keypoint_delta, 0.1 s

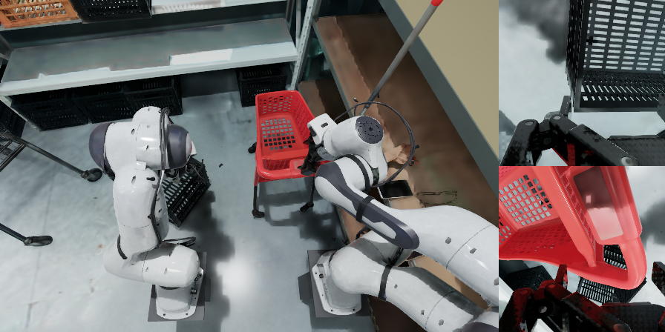R 191 808 453, -24 92 31, -25 25 -93, 88. L -324 1146 576, -12 98 13, -90 -17 41, 88. Camera 1639, 1 89 46, 100 -1 0

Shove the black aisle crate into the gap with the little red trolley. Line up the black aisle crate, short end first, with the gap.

R491510497487498500505501497 L502533503497498498494501494
